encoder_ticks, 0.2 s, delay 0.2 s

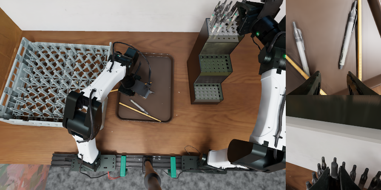R joints -13 93 104 -23 -33 -6, 481 -281 473, 93 33 -18, 33 -94 0, 10. L joints -23 113 89 -68 16 96, 319 69 108, -14 -23 -96, -88 47 2, 29. Camera 24 19 906, 34 1 -94, 2 -100 -1
1897,3108,3237,1784,1669,1975,10,1783,3337,3061,1276,2227,3136,29

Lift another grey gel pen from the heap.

1902,3116,3217,1804,1674,1978,0,1676,3378,2982,1367,2050,3144,26
